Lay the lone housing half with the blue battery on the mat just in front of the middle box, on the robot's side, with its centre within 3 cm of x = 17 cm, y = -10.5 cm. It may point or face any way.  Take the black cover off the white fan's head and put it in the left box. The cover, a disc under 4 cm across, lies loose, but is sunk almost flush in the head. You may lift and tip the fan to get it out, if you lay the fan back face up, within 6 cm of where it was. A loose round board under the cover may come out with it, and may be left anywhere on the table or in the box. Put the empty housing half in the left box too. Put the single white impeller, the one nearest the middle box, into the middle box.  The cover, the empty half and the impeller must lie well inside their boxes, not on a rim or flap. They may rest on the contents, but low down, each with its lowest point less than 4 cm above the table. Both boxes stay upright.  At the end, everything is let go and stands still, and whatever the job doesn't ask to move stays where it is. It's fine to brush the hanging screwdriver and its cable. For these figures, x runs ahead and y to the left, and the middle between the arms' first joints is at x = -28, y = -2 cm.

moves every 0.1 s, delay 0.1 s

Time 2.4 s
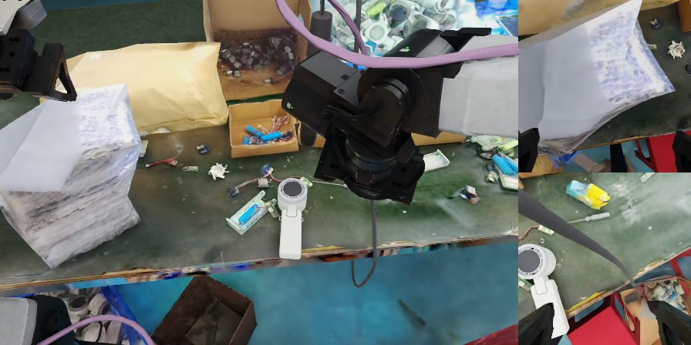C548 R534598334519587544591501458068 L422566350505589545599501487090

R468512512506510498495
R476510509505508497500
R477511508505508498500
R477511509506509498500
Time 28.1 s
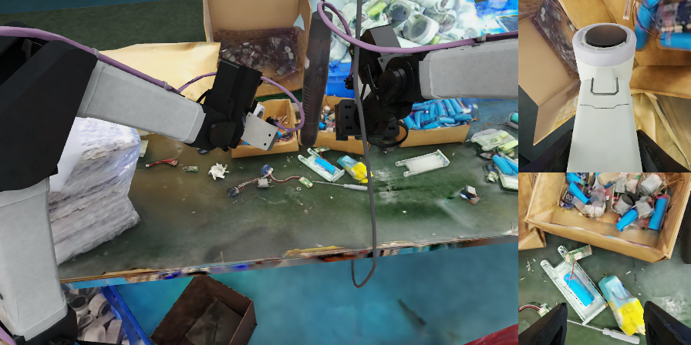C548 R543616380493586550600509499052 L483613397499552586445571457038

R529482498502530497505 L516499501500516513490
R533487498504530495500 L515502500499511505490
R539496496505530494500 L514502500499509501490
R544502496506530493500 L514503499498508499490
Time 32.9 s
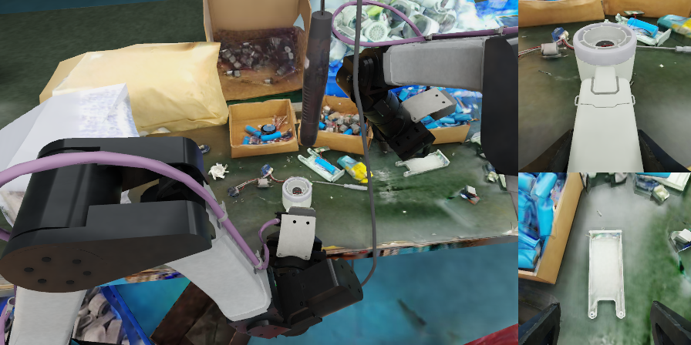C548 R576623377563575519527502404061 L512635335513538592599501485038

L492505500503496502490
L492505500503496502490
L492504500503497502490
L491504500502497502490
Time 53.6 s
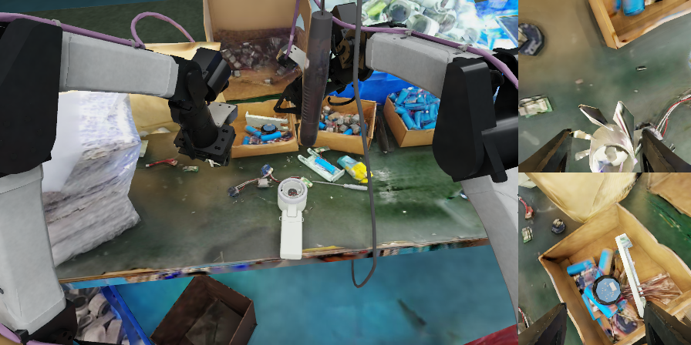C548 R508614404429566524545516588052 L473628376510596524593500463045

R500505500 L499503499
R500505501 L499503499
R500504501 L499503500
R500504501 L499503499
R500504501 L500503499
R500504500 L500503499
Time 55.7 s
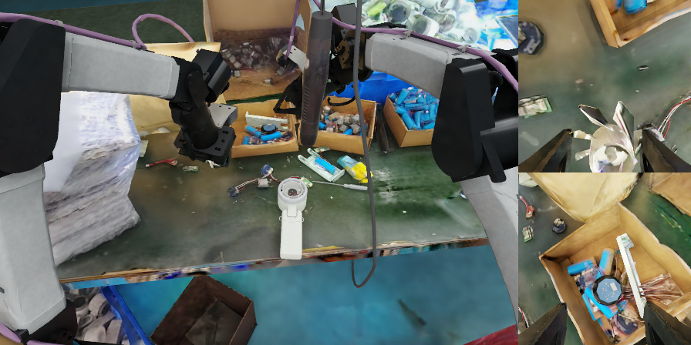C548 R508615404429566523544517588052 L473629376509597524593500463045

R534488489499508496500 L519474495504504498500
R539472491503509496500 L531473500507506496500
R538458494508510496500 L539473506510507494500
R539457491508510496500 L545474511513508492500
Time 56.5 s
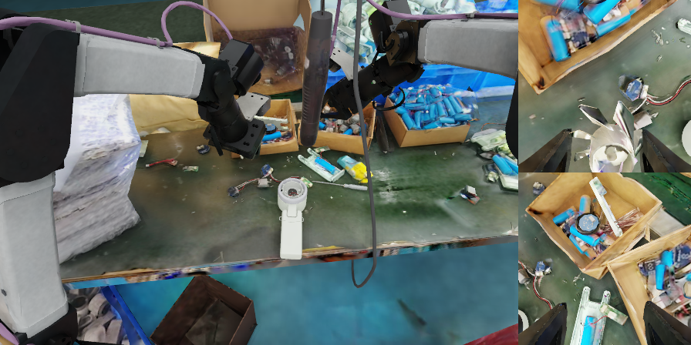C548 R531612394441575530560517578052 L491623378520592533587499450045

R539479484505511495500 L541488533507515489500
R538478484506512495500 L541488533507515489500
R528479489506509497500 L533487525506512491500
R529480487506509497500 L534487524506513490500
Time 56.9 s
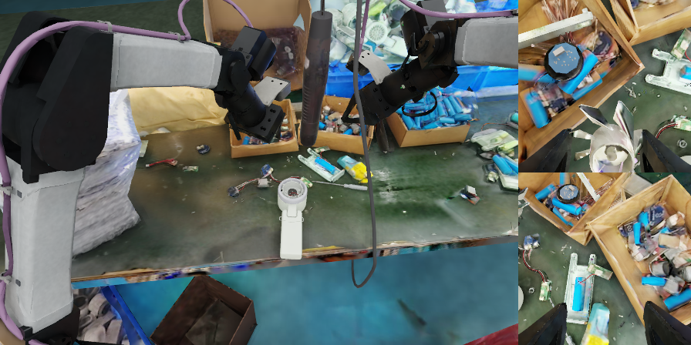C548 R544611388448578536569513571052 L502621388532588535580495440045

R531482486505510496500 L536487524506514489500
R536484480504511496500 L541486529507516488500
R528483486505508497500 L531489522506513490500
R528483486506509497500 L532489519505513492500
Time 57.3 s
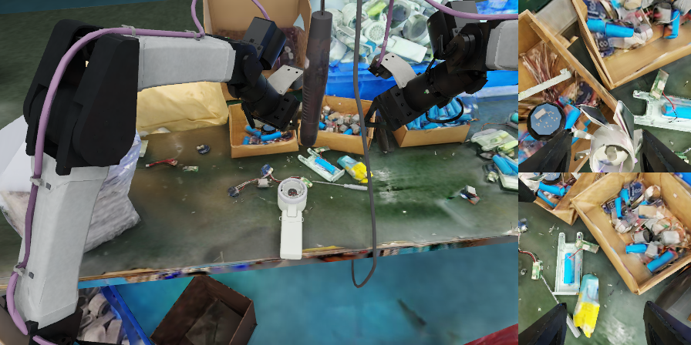C548 R554609382455580540575511565052 L512620395543583535572492431045

R529484484506509496500 L536489518505513493500
R534486478505511495500 L544488522506514492500
R526485484505509496500 L534493512504512494500
R529484486505509496500 L535498504503513495500
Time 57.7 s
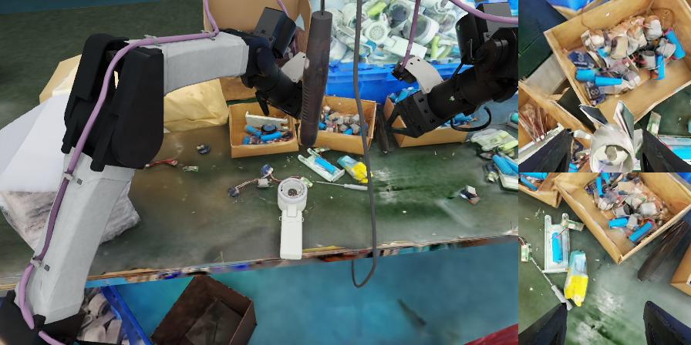C548 R563608376461581544581507558052 L521617404552577536565492425045

R530487484505509496500 L541499498503515495500
R527490482504508496500 L543496499504515494500
R518490487504505497500 L537503497503513495500
R509489495504503498500 L529510497502511496500
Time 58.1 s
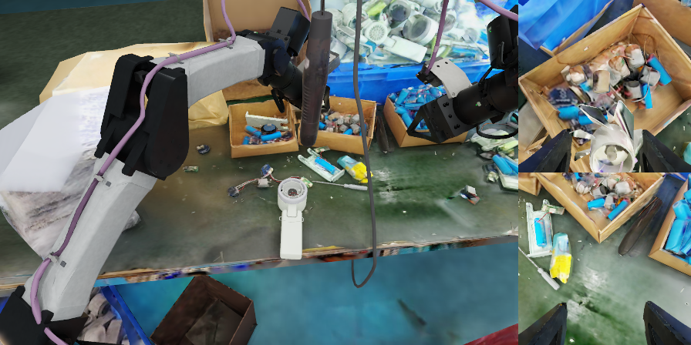C548 R572606371467581548586504551052 L532618407558574534557493418045

R502491497504501499500 L521516499501508497500
R500492497503500499500 L515519500500506498500
R501492497503501499500 L512518499500505498500
R501492497503501499500 L512513499501505497500
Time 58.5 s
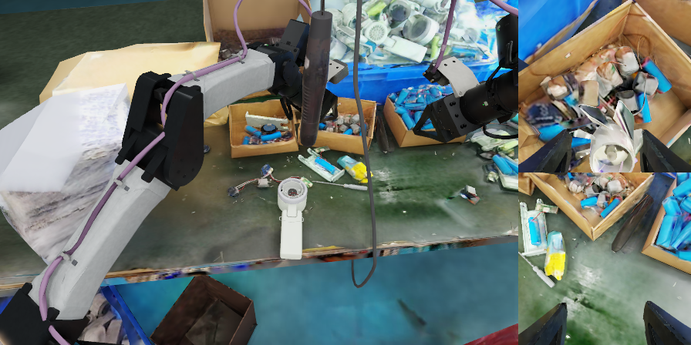C548 R573606371469581549587504550052 L536625407560573532554492416045

R500493498503500499500 L512509499501505497500
R500494500 L512507500502504496500
R500498501 L512502500502504496500
L511498499502504496500
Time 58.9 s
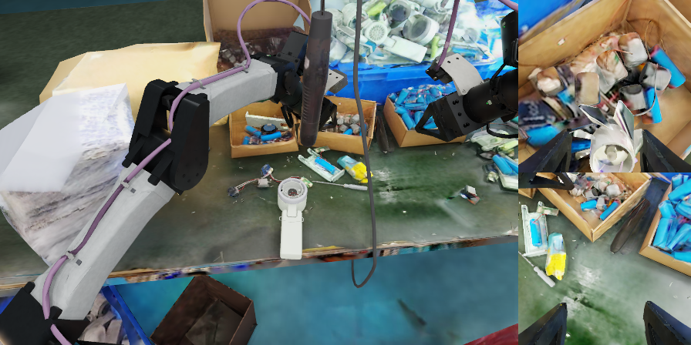C548 R573604371469580551587502549052 L536630408560574530553492416045

L510497498502504496500
L510497497502504497500
L510497497502504497514
L509498496501504497512
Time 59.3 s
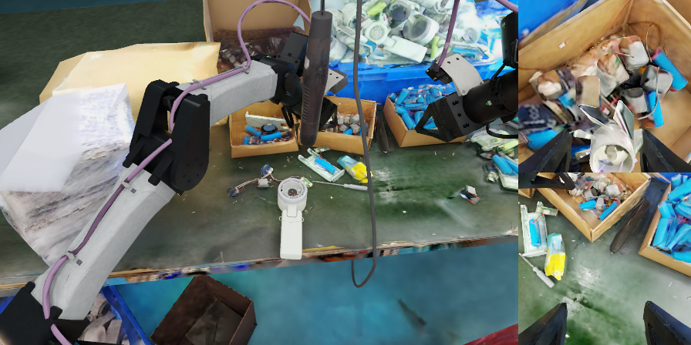C548 R574604371469580551587502549052 L537630408560573531553492415047

L508498497501503497507
L505500497
L502501498
hold
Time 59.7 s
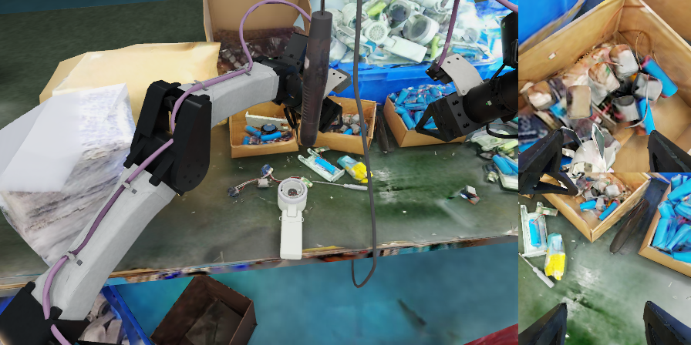C548 R574604371469580551587501549052 L539630407563571530550492414057

L499483499
L497471498
L494457496
L492442494
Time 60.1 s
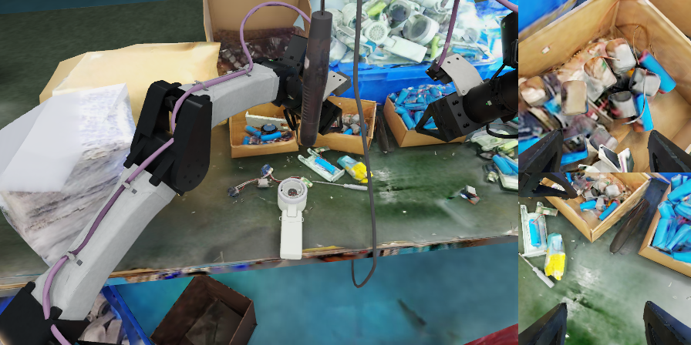C548 R574604371470580551587501549052 L539631406563572528550491414057

L493438495
L486431494504500498500
L479432492504500497500
L474440489503500498500
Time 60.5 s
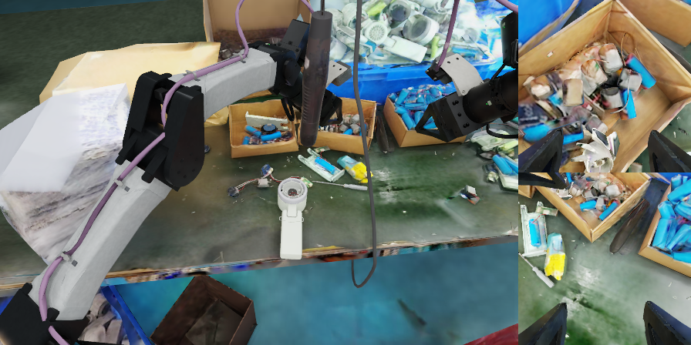C548 R574604371470580551587501549052 L537622403562574527549490414057

L478451492503499498500
L478460498504499498500
L478469500504498498500
L479473500503498498500
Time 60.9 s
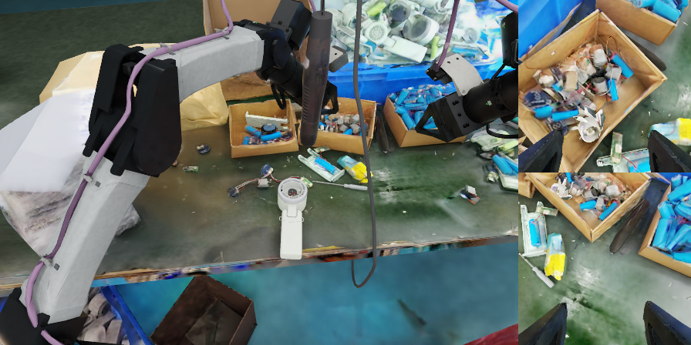C548 R574604371470580551587501549052 L532612399563574526548490413057

L482470502504498498500
L486466504505499497500
L486466503505499497500
L486468502505499497500
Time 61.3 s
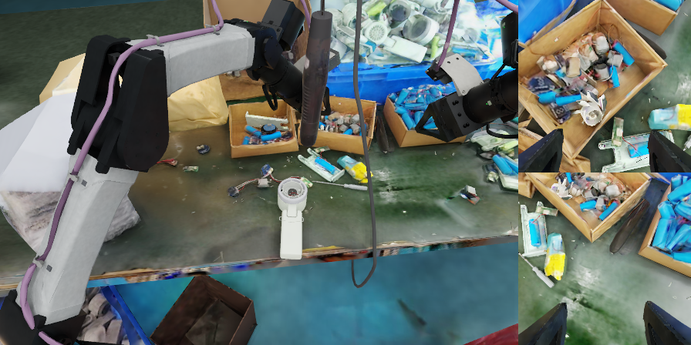C548 R574604371470580551587501550052 L528611397562574525548489413057

L485469502504498497500
L486469503504498497500
L489471504504498497500
L491473505505498498500
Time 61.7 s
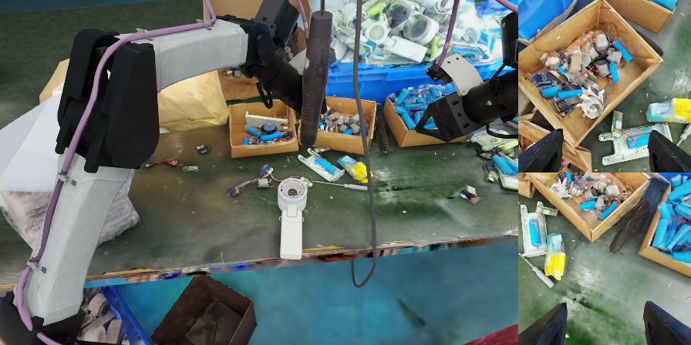C548 R574604371470580551587501549052 L526609396562574525548489413057

L492475505504498498500
L492476504504498498500
L492476504504498498500
L492476504504498498500
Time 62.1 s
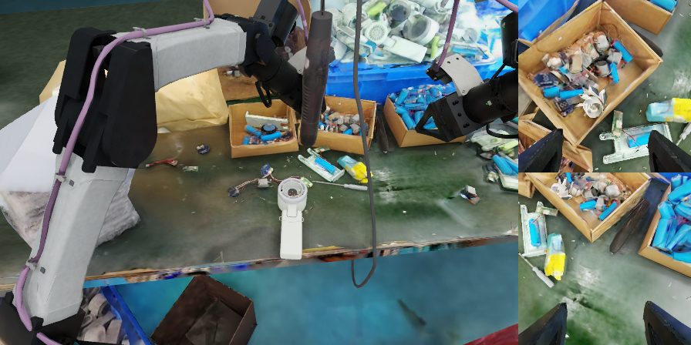C548 R574604371470580551587501550052 L525609396562574526548489413057

L494477505504498498500
L495484505503499499500
L498495503
L500502502
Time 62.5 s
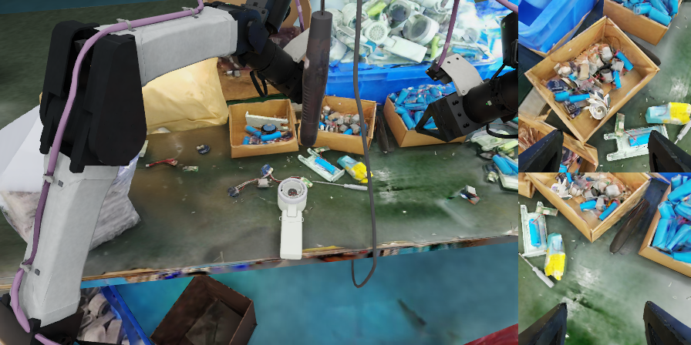C548 R574604371470580551587501550052 L524602397564571529549491413057

L501503501
L501503501
L500504501
L500505500
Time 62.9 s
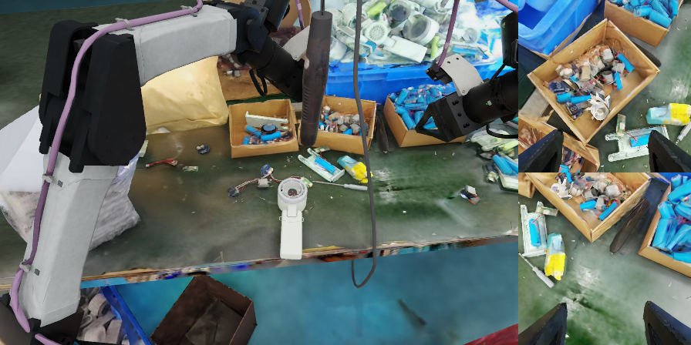C548 R574604371470580551587501550052 L524601397564571530549492413057

L500507500
L500507500
L500507500
L500508500
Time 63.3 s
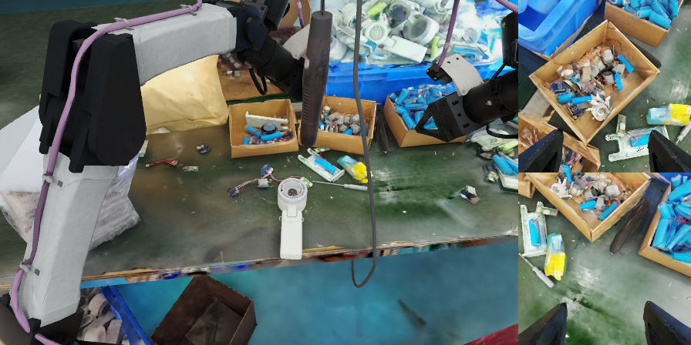C548 R574604371470580551587501550052 L524600398564571530549492413057

L500508499
L500507499
L500506499
L500505499
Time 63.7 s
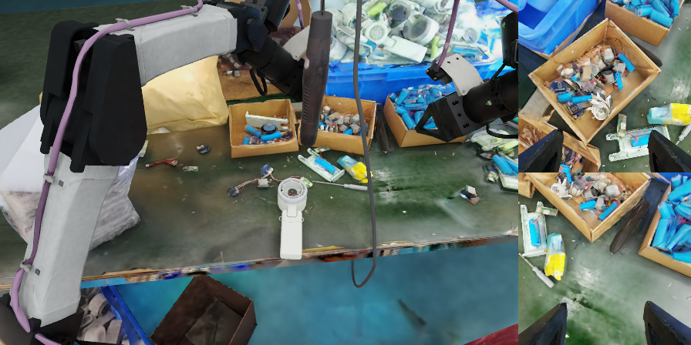C548 R574604371470580551587501550052 L524601398564571530549492413057

L500503499
L500502499
L500502499
L500502499
L500502499
L500502499
L500502499
hold
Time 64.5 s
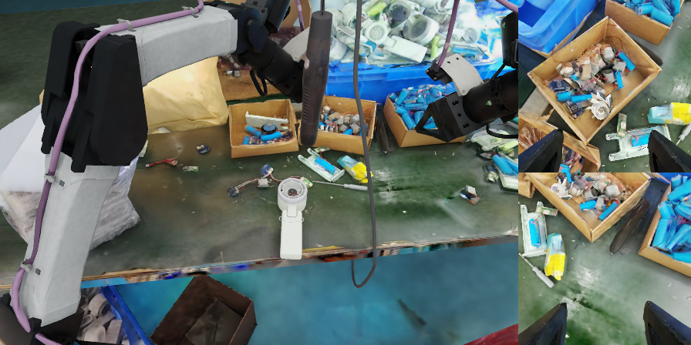C548 R574604371470580551587501550052 L524602398563572529549492413057

hold
hold
hold
hold
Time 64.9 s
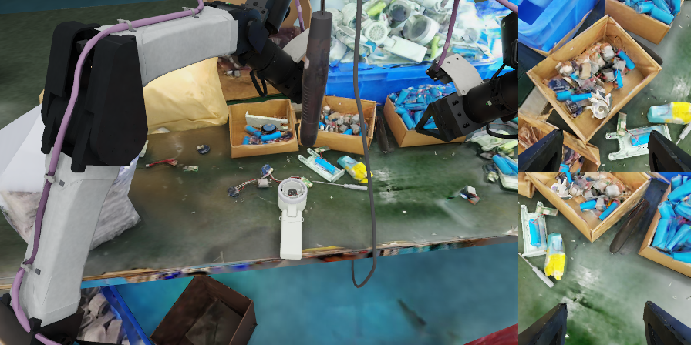C548 R574604371470580551587501550052 L524602397563572529549492413057

hold
hold
hold
hold
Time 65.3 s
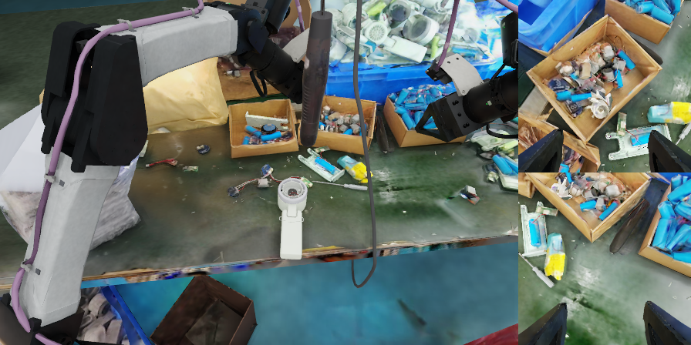C548 R574604371470580551587501550052 L524602397563572529549492413057

done
